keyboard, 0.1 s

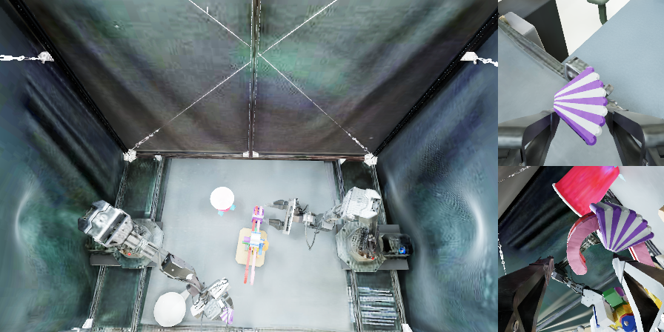R 86 1122 332, -98 4 21, -11 72 -68, 60. L -64 1122 -32, 53 65 -54, -76 8 -65, 44. Camera 1240, 1 90 44, 100 -1 0

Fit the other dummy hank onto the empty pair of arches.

L> d11 r10 w5 q1 l2 x44
